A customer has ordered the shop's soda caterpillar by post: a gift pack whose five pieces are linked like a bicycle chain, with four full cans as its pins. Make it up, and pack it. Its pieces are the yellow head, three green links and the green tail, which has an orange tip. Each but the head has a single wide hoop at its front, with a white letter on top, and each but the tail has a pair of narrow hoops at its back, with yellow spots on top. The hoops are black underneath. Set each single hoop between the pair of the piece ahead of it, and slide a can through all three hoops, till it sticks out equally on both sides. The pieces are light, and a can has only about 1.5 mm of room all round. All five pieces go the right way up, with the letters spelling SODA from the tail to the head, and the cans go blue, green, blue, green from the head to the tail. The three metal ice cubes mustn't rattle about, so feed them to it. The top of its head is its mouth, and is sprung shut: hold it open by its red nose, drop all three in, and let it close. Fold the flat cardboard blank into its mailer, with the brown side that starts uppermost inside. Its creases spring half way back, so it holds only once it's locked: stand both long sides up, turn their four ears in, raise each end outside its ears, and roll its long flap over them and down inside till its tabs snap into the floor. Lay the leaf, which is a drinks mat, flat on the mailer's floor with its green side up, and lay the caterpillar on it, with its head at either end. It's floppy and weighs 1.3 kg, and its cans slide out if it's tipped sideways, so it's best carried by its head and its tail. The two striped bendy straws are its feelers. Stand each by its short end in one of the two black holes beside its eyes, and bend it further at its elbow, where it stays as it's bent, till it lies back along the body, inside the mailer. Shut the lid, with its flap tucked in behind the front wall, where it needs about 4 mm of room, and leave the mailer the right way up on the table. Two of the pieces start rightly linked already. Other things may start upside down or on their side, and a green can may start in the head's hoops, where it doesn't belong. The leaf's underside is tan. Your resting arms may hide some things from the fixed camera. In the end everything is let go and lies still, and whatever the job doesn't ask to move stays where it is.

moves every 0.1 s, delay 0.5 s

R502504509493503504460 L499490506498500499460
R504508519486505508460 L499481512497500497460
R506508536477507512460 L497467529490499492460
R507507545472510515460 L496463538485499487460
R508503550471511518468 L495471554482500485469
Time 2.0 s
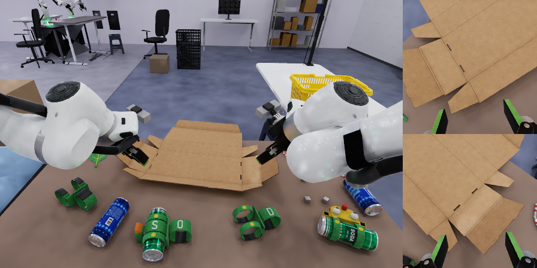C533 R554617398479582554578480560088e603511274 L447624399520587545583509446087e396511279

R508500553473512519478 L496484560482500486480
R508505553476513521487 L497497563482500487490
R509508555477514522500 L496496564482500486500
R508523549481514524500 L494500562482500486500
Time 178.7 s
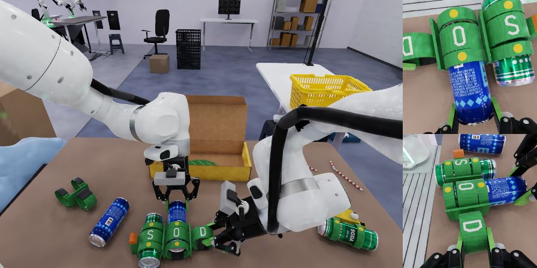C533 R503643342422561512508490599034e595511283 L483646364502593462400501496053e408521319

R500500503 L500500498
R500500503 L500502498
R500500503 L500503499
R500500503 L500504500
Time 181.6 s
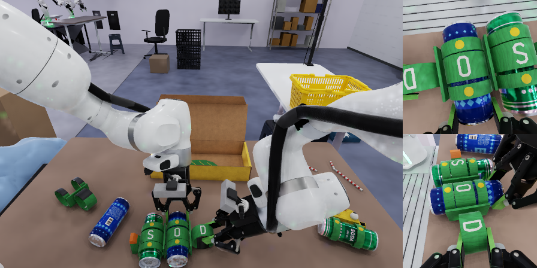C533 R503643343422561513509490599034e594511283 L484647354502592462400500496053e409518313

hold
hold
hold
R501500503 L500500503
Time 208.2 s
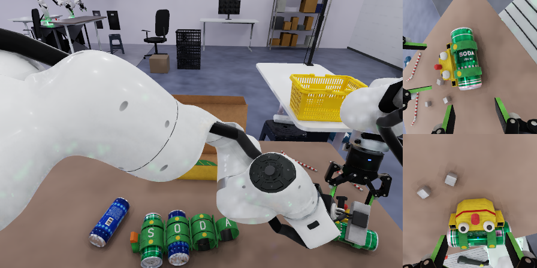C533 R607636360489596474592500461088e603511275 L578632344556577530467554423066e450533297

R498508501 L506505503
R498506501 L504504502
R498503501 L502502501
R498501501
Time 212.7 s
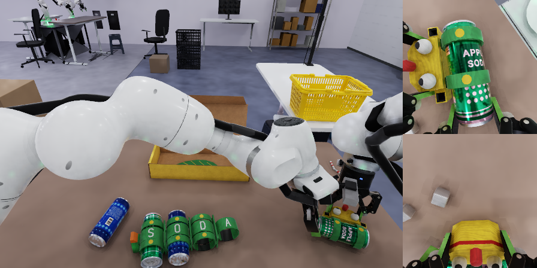C533 R607648359489596474592500462075e604511284 L585648351537592484460500408054e452553327

L487497505
L479497509
L474497512
L474497512
L485496507
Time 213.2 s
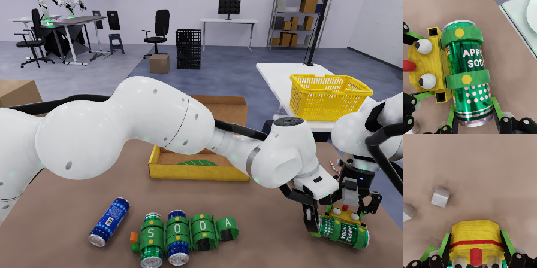C533 R607648359489596474592500462075e604511284 L585648351537592484460500408054e452553327

L488495506
L488495507
L484495509
L490495507
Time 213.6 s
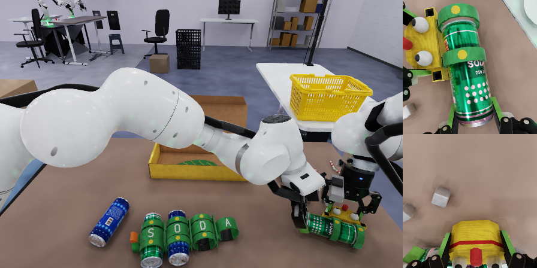C533 R607648359489596474592500462075e604511284 L576648355536592484460499408054e447549329

L494495505
L495495504
L493495506
L493495506
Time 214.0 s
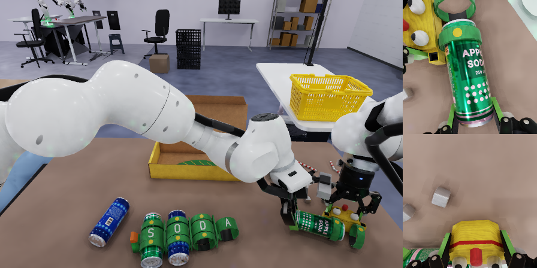C533 R607648359489596474592500462075e604511284 L570648357536592483460499408054e443545329

L495495505
L495495504
L494495505
L497495504
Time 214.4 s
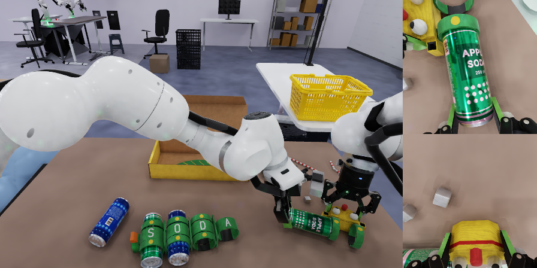C533 R607648359489596474592500462075e604511284 L566648359536592483460499408054e441543330

L500495503
L502495502
L502495502
L501497502
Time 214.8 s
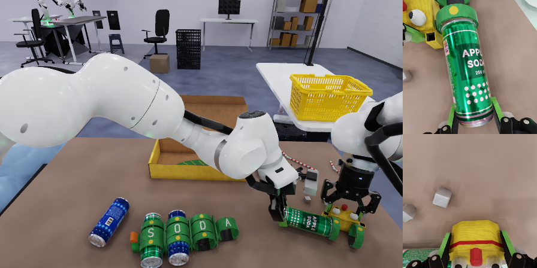C533 R607648360489596474592500462075e604511284 L564648359536592483460499408054e439542330

hold
hold
hold
L492490504
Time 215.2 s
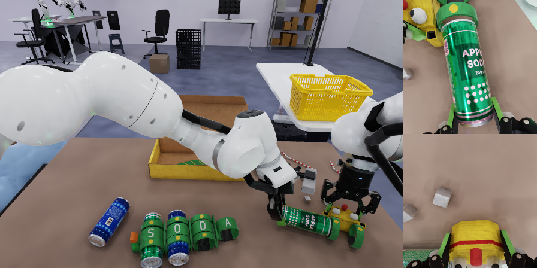C533 R607648360489596474592500462075e604511284 L563648360536592484460499408054e438542330

L484481508
L474465523506507504490
L471457534512514508490
R496491500501504500490 L468457540515519512490
R490482500501509499490 L463465541514523513490
R469477500502523499490 L452481538510524512490
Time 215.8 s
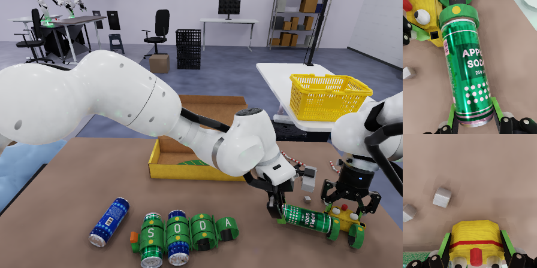C533 R607648360489596474592500462075e604511284 L562645361537591484460500408054e437540330

R452481498501535499490 L446489536506524511490
R443492498501539500490 L439498530500525508490
R445497499500538501490 L439501525496525506490
R456503500500530502490 L439511517491525501490
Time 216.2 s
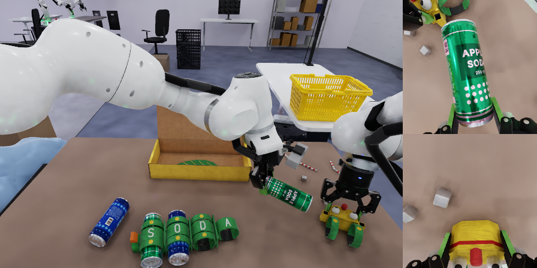C533 R606647360488596475590500457075e604511282 L549628375523597493440509421054e431533326

R466507500500523502490 L439518510488525499490
R485513500500512501490 L446529497484524496490
R496517500 L452536491483523495490
R502515501 L473536488490512496490
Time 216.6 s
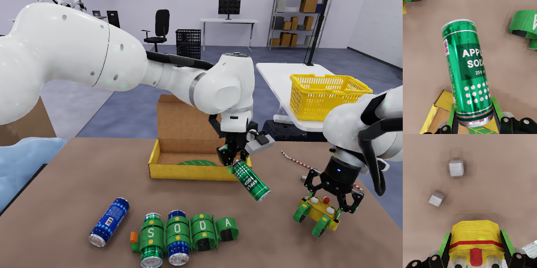C533 R587641360479597484559499419075e601511272 L526625389507600493414502449054e425531327

R500511501 L488532490498503499490
R499503500500500500514 L501520489
R499502499500500500513 L500516491
R499502499500500500513 L498509500
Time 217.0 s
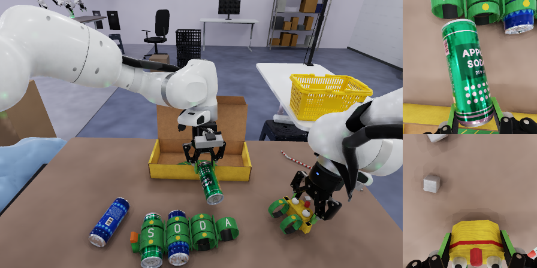C533 R576646360475596490535500406075e600511272 L499636391503595469401500488054e416531332

R500501500500500500507 L498504502
R500486500
R500473500
R496456497501494503500
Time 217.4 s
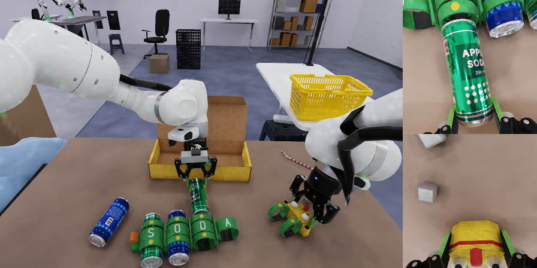C533 R576648361474596490535500406078e600511276 L497645387504594467400501491054e414533335

R493449495501488505500
R489458495503477512466
R489470496505467516466
R487481496507465519469
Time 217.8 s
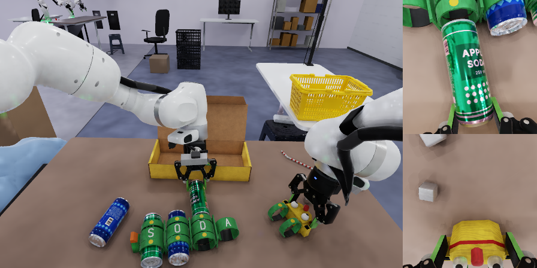C533 R575645361474596491534500406088e600511272 L497647387504594467400501491054e414534335

R485479496508466519479
R479478494511467520490
R479481494513468520500
R477488493516469520500
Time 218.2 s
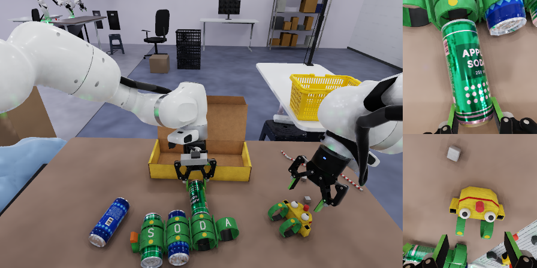C533 R571628359464592486562512422075e602512263 L497647387503594467400500491054e414534335

R475490493518470520500
R473493493521471520500
R473495493522471519500
R473498492525472518500
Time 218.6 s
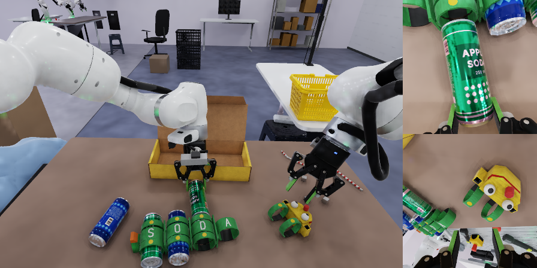C533 R563620357449583478584542465054e606511266 L497647387503594467400500491054e414534335

R473499493527473518500
R473502492529475517500
R473503492530475516500
R474506492533476514500
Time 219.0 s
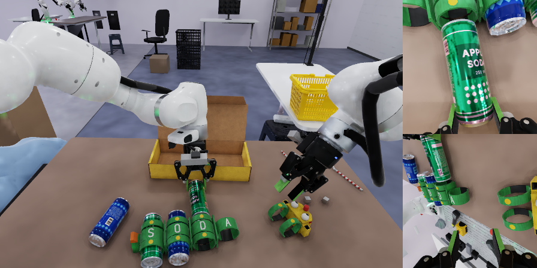C533 R554618355439575476575565511055e609511267 L497647387503594467400500491054e414534335

R475508493533477514500
R477512493535478513500
R478515494535478512500
R481516496529483509500
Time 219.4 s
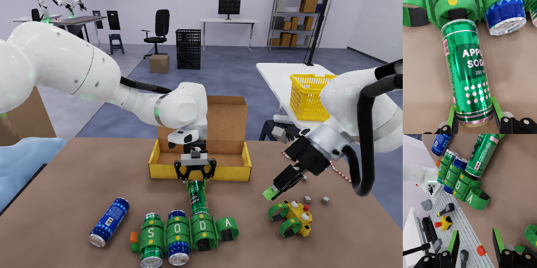C533 R541618352430568479538561569055e612512267 L497647387503594467400500491054e414534335

R483515496523487506500
R491507500512493503500
R497501499503498502500
R501496501
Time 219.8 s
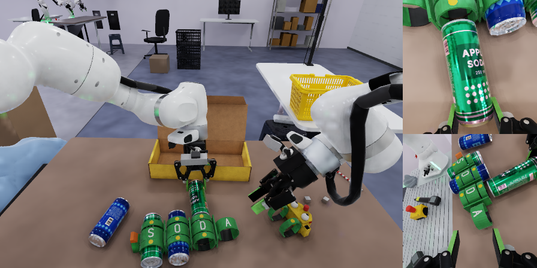C533 R532622350425564486505527596055e614512267 L497647387503594467400500491054e414534335

R500497500
R500498499
R499498499
R500498499
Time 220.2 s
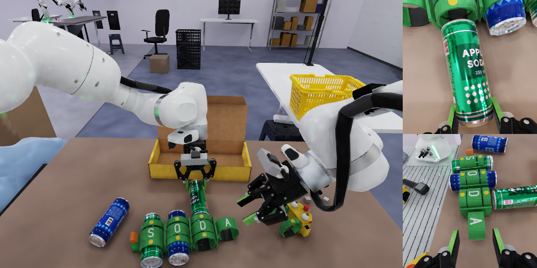C533 R527628348422562491488501599055e613511270 L497647387503594467400500491054e414534335

R500498499
R500498499
R500498499
R500498499
R500498500
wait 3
R494511500
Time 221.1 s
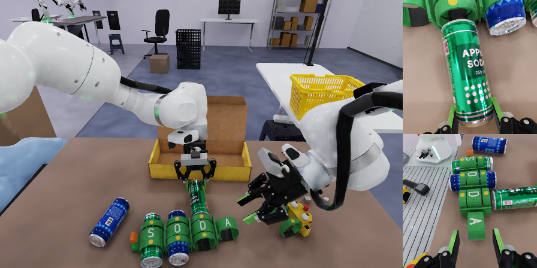C533 R527627348422562490488500599055e613511270 L497647387503594467400500491054e414534335

R488524500
R483534500
R483533500
R487520501
R492515500
R495508501
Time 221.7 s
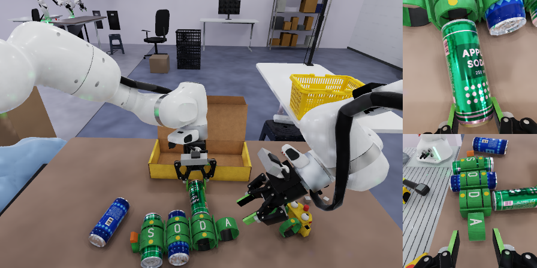C533 R526629348421561490488500599055e612511272 L497647387503594467400500491054e414534335

R496506500
R497503500
R498501500
R499502500500500499460
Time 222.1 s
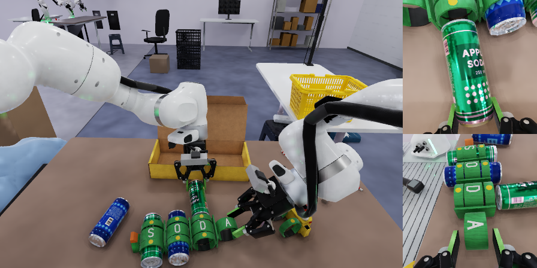C533 R521641348422561490487501599055e602511284 L497647387503594467400500491054e414534335

R499502500500500499460
R499502500500500499460
R499501500500500500460
R499501500500500500466
